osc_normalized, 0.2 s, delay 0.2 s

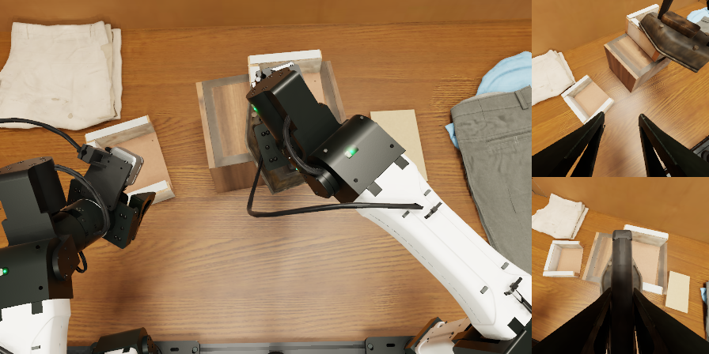R 337 -1 294, 60 19 -78, 32 -95 1, 26. L 249 221 259, 61 -35 -71, -50 -87 0, 46. Camera 27 23 907, 35 0 -94, -2 -100 -1

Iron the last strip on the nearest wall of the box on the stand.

[0.018, -0.116, 0.000, -0.001, -0.004, -0.002, 1.00, 0.000, 0.000, 0.000, 0.000, 0.000, 0.000, 0.02]
